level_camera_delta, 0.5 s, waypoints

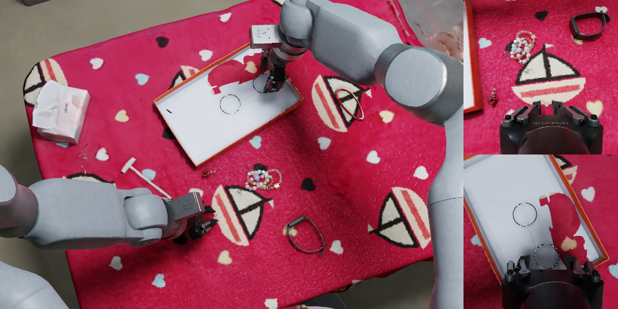R 74 1268 494, -21 98 -2, -10 0 100, 59. L -38 1276 174, 43 89 13, 30 0 -95, 19. Camera 1302, 0 97 24, 100 0 0

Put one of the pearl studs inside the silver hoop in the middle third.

R499480500500500501501 L500501498500500500499
